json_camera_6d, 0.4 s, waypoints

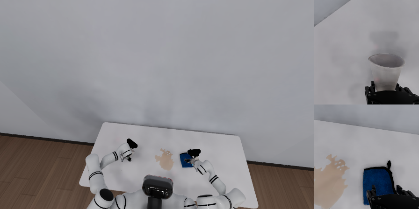R 275 464 1237, -6 20 98, 100 -6 7, 59. L -262 456 1249, -19 46 87, 82 56 -12, 54. Camera 1322, 2 -64 -77
{"right": {"position": [0.275, 0.464, 1.237], "rotation": [-0.076, -0.979, 0.191, 0.996, -0.063, 0.069], "gripper": 0.059}, "left": {"position": [-0.262, 0.456, 1.249], "rotation": [0.543, -0.687, 0.483, 0.818, 0.561, -0.122], "gripper": 0.054}}

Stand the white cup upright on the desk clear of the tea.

{"right": {"position": [0.275, 0.464, 1.237], "rotation": [-0.075, -0.979, 0.191, 0.996, -0.063, 0.069], "gripper": 0.059}, "left": {"position": [-0.266, 0.459, 1.249], "rotation": [0.489, -0.838, 0.242, 0.871, 0.483, -0.086], "gripper": 0.051}}
